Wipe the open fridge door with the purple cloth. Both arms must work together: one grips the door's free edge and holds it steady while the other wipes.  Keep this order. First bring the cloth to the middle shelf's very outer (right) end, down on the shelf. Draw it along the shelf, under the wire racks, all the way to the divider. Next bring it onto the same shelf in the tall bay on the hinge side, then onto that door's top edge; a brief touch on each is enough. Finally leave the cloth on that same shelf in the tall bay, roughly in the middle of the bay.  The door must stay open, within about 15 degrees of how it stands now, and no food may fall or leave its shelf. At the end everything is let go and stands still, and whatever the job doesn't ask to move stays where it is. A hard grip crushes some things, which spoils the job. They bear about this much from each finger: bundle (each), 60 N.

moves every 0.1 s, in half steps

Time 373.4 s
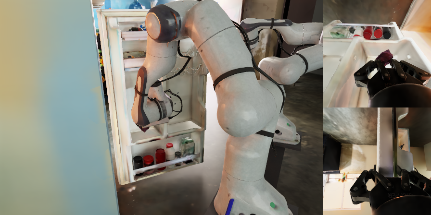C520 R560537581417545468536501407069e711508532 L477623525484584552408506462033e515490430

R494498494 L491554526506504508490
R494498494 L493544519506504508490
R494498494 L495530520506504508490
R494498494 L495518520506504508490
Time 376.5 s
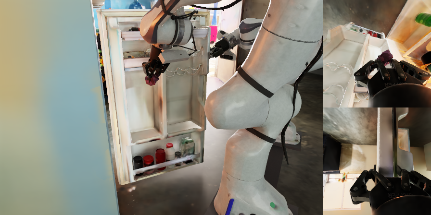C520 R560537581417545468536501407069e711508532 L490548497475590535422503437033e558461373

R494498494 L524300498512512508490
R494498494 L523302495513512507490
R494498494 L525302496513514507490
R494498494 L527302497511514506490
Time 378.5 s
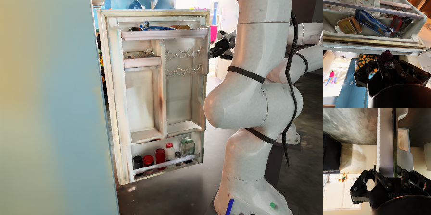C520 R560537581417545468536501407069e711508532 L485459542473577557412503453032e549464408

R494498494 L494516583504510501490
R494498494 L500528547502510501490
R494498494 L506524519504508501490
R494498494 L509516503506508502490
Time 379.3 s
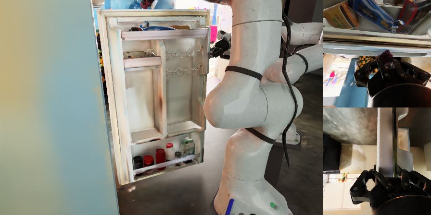C520 R560537581417545468536501407069e711508532 L482468553473577558411503454032e547467416

R494498494 L521512484500508500490
R494498494 L521512484498508499490
R494498494 L521512484498508499490
R494498494 L521512484498508499490
R494498494 L521512484498508499490
R494498494 L521512484498508499490
R494498494 L518484479500508500490
R494498494 L518456474502508501490
R494498494 L522420444502506501490
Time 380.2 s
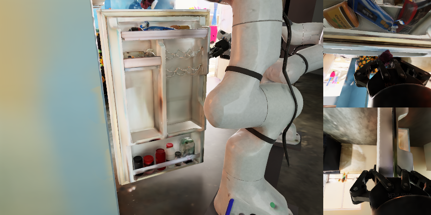C520 R560537581417545468536501407069e711508532 L482467552473577558411503454032e548466415

R494498494 L525384416504504501490
R494498494 L538392369503502499490
R494498494 L548416333501500498490
R494498494 L554460309496498499490
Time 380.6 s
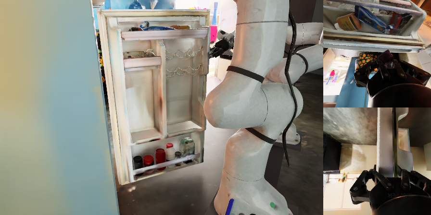C520 R560537581417545468536501407069e711508532 L484454541472576558412503454032e549464409

R494498494 L564496296495496496490
R494498494 L570544302493496495490
R494498494 L573580310492496493490
R494498494 L565622340492496493490
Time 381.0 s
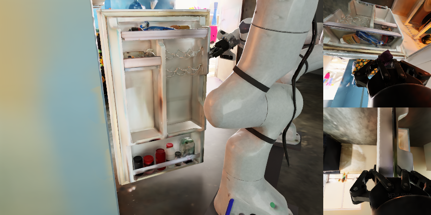C520 R560537581417545468536501407069e711508532 L489457512472580552414504449032e556460383

R494498494 L554652366491496495490
R494498494 L539672408495496496490
R494498494 L528682438496496499490
R494498494 L520684460496496499490
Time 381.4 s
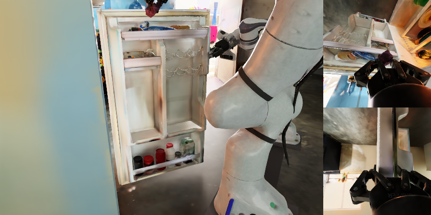C520 R560537581417545468536501407069e711508532 L492483500474585546416504445032e560462367

R494498494 L517680470496496499490
R494498494 L513674475498496499490e530512462
R494498494 L511666476498496499490e526508473
R494498494 L509664474498496499490
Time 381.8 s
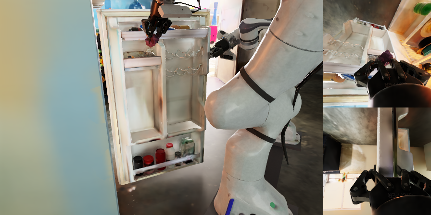C520 R560537581417545468536501407069e711508532 L491509499476588541418504443032e562462365

R494498494 L510660478498496499490
R494498494 L508660484498496499490
R494498494 L504664489498496499490
R494498494 L498666493496496501490
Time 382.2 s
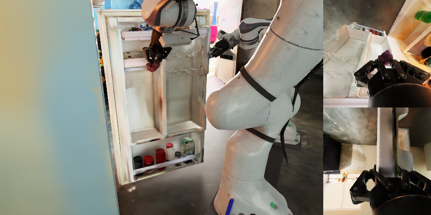C520 R560537581417545468536501407069e711508532 L492536495477590538420505440032e562462367

R494498494 L493670495496496501490
R494498494 L490670499496496499490
R494498494 L489670500494496498490
R494498494 L487668502494496498490
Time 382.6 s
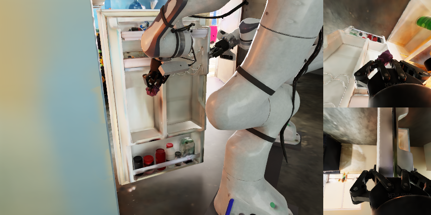C520 R560537581417545468536501407069e711508532 L491567494479592532422504437032e557460381

R494498494 L487668506494496498490
R494498494 L483662519498500499490
R494498494 L478658533
R494498494 L471644560507510505490
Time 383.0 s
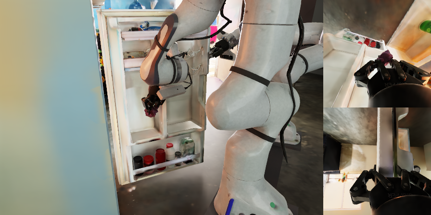C520 R560537581417545468536501407069e711508532 L489590494480594529424504436032e550462398

R494498494 L463630582512518508490
R494498494 L454600611517528512490
R494498494 L446578629521532514490
R494498494 L436554639525532513490
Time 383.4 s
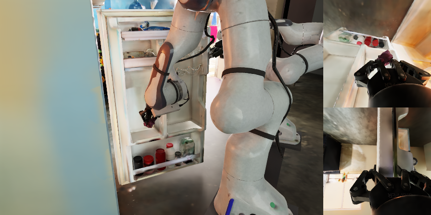C520 R560537581417545468536501407069e711508532 L485609506481591536416504445032e537471420

R494498494 L429538640526532516490
R494498494 L440540627524530515490
R494498494 L454546613523528514490
R494498494 L470552585518520510490
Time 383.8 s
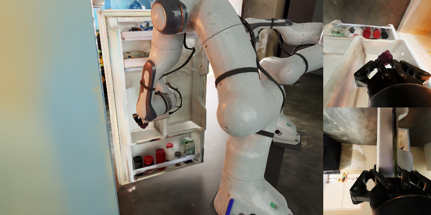C520 R560537581417545468536501407069e711508532 L476619523482585549409505459032e519485428

R494498494 L481554561514514509490
R494498494 L489548543510510508490
R494498494 L495540532508508507490
R494498494 L495536526506508506490
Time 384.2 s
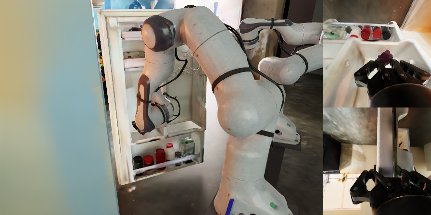C520 R560537581417545468536501407069e711508532 L475629527483584552408506461032e512495432

R494498494 L496532522506506508490
R494498494 L495516521506506508490
R494498494 L496504518504506508490
R494498494 L497502516502506507490
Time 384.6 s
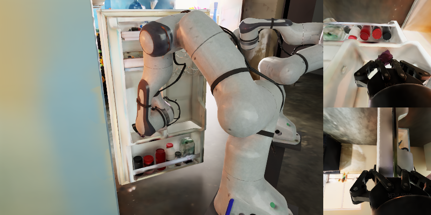C520 R560537581417545468536501407069e711508532 L474633528483583553408506461032e510499434

R494498494 L497502516502506507490
R494498494 L497502516502506507490
R494498494 L497502516502506505490
R494498494 L497502514502506505490
R494498494 L497502514502506505490
R494498494 L497502514502506505490
R494498494 L497502514502506505490
R494498494 L499502515502506505490
R494498494498500499519 L499502515502506505539
R494498494498500499519 L499500515502506505539
R496498494498500499519 L499498515502506505539
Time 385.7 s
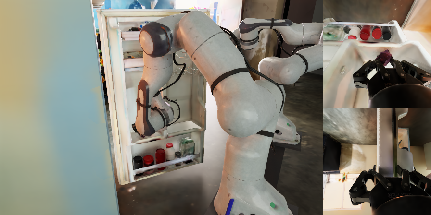C520 R559537580417545468536500407080e710508532 L474634528483583553408505462047e510500434

R498498495498500499514 L499496515502506505531
L498490512502504505518
R506500506 L497482509502504505500
R519496511 L497462508502504507500
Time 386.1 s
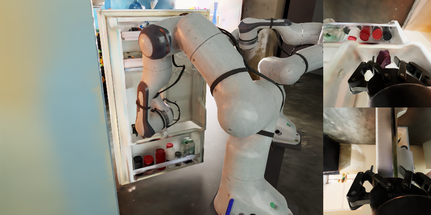C520 R558537580417544467536498407088e710508533 L474635529483583553408506462072e509501435

R531492515 L499446504502504507500
R552482520 L503418492501504504500
R572476523 L507392481
R586468526 L521378452497502503500
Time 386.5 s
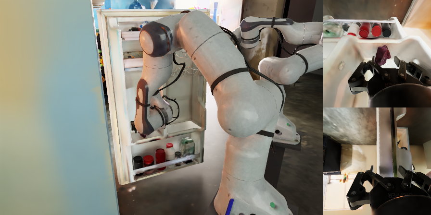C520 R562536582417545468535498406088e711508531 L473631531482582554407505462072e510499434

R591462526 L536378422492498499500
R590458521503496503500 L550394388488496498500
R589456519504496506500 L562408367487494495500
R588454516504494508500 L566420356485492495500
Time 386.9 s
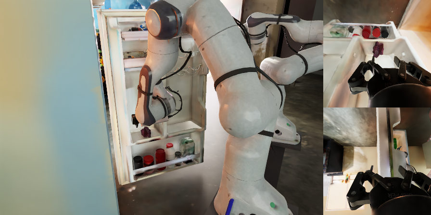C520 R575531589418547469534497406088e712508524 L477618521482584552408504461072e516486426

R588454516504494508500 L566428354485490495500
R566466506504494508500 L551442386488494498500
R543476498506496506500 L536452422492496499500
R525486490506496506500 L524464451494498500500
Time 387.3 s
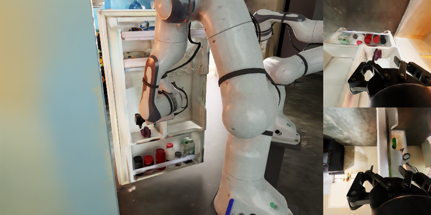C520 R582527592417546469534497406088e713510521 L482613508482586547409505458072e522477418

R516492484504494506500 L517472470
R516494484504494506500 L514476477
R516494484504494506500 L514476479
R515494488504496506500 L509474480
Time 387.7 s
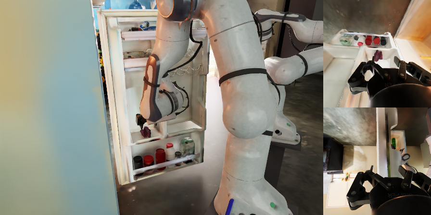C520 R583526591417546467536498407088e714511521 L484613506483587546410505457072e524475417

R513496492 L503472484
R508500494 L499476491
R503504497 L497484497
R499508497 L497492501
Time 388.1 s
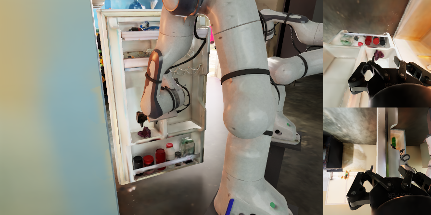C520 R585525590416544467536500407088e715514520 L484610504482587545410504457072e527473414

R496508499 L499502504
R496508501 L498506506
R497504503 L498506506
R499504504 L498506506
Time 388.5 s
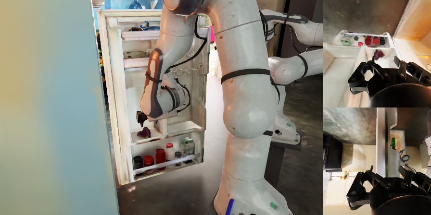C520 R585526589417544467537500407088e715514520 L484609504482587545410503457072e527472414

R498502506 L498506506
R498502506 L498506506
R498502506 L498506506
R498502506 L498506506
R499502504 L498506506
L498506506
L498506506
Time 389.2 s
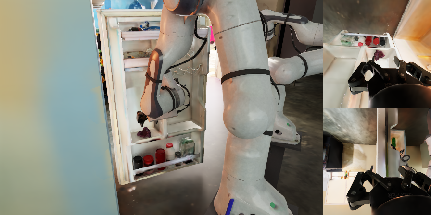C520 R585526590416544467536500407088e715514520 L484610503482587545410504457072e527472414

L497504508
L495500507
L495498507
L497498503
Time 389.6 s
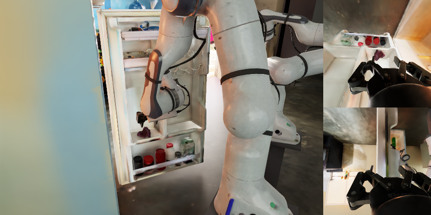C520 R585526590416544468536500407088e715514520 L484610504482587546410504457072e526473415

hold
hold
hold
hold
hold
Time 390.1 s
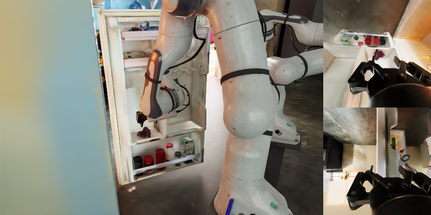C520 R585526590417545468536500407088e715514520 L484610505482587546410504457072e526473415

hold
hold
hold
hold
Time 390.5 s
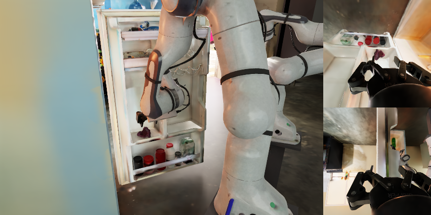C520 R584526590417545468536500407088e715514520 L484610505482587546410504457072e526473415

hold
hold
hold
hold
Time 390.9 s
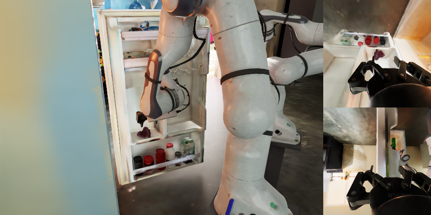C520 R584526590417545468536500407088e715514520 L484610505482587546410504457072e526473415

hold
hold
hold
hold
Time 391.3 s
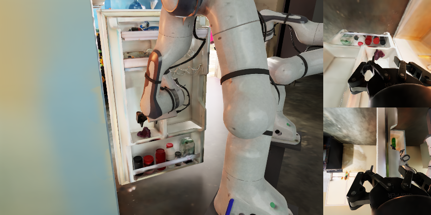C520 R584526590417545468536500407088e715514520 L484610504482587546410504457072e526473415

done
